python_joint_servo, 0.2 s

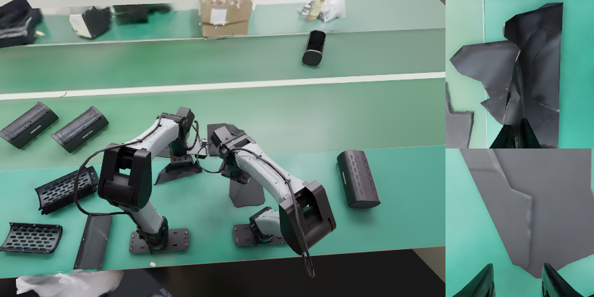R joints 28 70 50 -65 7 57, 185 -103 97, 13 -8 -99, -48 -88 1, 37. L joints -19 95 65 -59 -6 65, 278 105 68, 4 9 -100, -99 -12 -5, 7. Camera -155 -34 854, 52 -3 -85, -6 -100 0
right.servo_j([0.497, 1.225, 0.865, -1.137, 0.123, 0.992])
right.gripper.move(0.037)
left.servo_j([-0.324, 1.658, 1.131, -1.031, -0.100, 1.133])
left.gripper.move(0.007)

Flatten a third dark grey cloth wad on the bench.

right.gripper.move(0.038)
left.servo_j([-0.340, 1.633, 1.164, -1.105, -0.156, 1.071])
left.gripper.move(0.000)
